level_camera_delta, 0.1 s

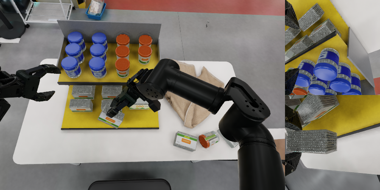R -108 724 273, -66 72 -23, -17 -44 -88, 45. L -304 629 358, 42 76 49, 38 -64 67, 83. Camera 866, 5 89 44, 100 -6 0

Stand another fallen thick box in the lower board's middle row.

R493508496512491488455 L500500500500500500499
